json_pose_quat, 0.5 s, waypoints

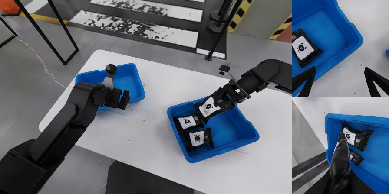R 432 -242 172, -24 60 -76, 28 -71 -65, 20. L 477 134 149, 44 -30 -85, -35 -92 14, 88. Base. Camera 217 24 600, 50 0 -87, 0 -100 0
{"right": {"position": [0.432, -0.242, 0.172], "rotation": [0.338, -0.922, -0.178, 0.067], "gripper": 0.020}, "left": {"position": [0.477, 0.134, 0.149], "rotation": [0.114, 0.948, -0.157, 0.252], "gripper": 0.088}, "base": [0.000, 0.000, 0.000]}

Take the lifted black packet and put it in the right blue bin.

{"right": {"position": [0.435, -0.306, 0.150], "rotation": [0.313, -0.937, -0.150, 0.045], "gripper": 0.015}, "left": {"position": [0.506, 0.169, 0.134], "rotation": [0.067, 0.975, -0.041, 0.206], "gripper": 0.090}, "base": [0.000, 0.000, -0.001]}
